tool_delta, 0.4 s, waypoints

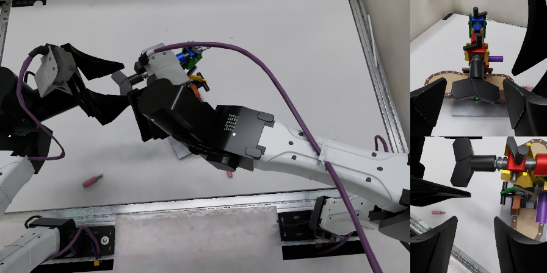R -117 558 253, -59 50 63, 79 23 56, 50. L -170 542 310, 90 -1 45, 44 -2 -90, 79. Camera 804, -1 94 33, 100 1 0

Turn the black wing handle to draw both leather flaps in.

R500500500500500500501 L502497500500499411501
